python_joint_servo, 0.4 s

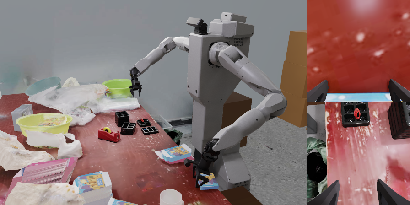R joints -48 -89 79 97 -32 6 56, 422 -456 159, 5 57 -82, 100 -10 0, 49. L joints -28 61 6 -88 33 40 29, 410 601 18, 33 -12 -94, -33 -94 0, 80. Camera 1049 1700 920, -32 -88 -34, -94 34 0
right.servo_j([-0.832, -1.545, 1.381, 1.695, -0.553, 0.105, 0.976])
right.gripper.move(0.049)
left.servo_j([-0.483, 1.071, 0.099, -1.534, 0.578, 0.694, 0.509])
left.gripper.move(0.080)

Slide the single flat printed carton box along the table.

right.gripper.move(0.050)
left.servo_j([-0.504, 1.097, 0.147, -1.587, 0.599, 0.750, 0.515])
